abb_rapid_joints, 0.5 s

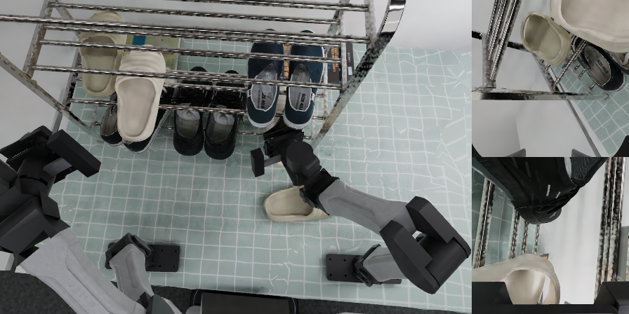R joints 43 95 38 40 19 -84, 385 -74 147, 89 38 -27, 25 10 96, 31. L joints 45 50 68 -53 28 87, 213 463 313, 84 19 -51, -38 -46 -80, 54. Camera 23 48 915, 30 1 -96, 5 -100 0
T_ROB_R: MoveAbsJ [43.2,94.8,38.5,39.6,19.4,-84.2], vmax, fine, tool0;
T_ROB_R: g_MoveTo 30.8;
T_ROB_L: MoveAbsJ [45.3,49.6,67.6,-53.0,27.5,87.1], vmax, fine, tool0;
T_ROB_L: g_MoveTo 54.2;

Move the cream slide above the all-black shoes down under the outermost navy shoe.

T_ROB_R: MoveAbsJ [57.3,82.0,31.6,19.6,37.3,-71.9], vmax, fine, tool0;
T_ROB_R: g_MoveTo 23.1;
T_ROB_L: g_MoveTo 54.4;
